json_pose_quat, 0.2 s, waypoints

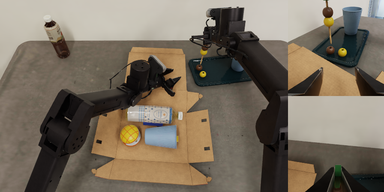R 646 -234 203, 83 8 -54, 10 -99 0, 8. L 533 -108 100, 53 -81 -26, -84 -55 0, 43. Camera 1 -4 718, 57 2 -82, 1 -100 -1
{"right": {"position": [0.646, -0.234, 0.203], "rotation": [0.023, -0.878, -0.045, -0.477], "gripper": 0.008}, "left": {"position": [0.533, -0.108, 0.100], "rotation": [0.288, 0.698, -0.377, 0.536], "gripper": 0.043}}

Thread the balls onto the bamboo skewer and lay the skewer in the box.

{"right": {"position": [0.646, -0.234, 0.207], "rotation": [0.024, -0.875, -0.045, -0.481], "gripper": 0.000}, "left": {"gripper": 0.044}}
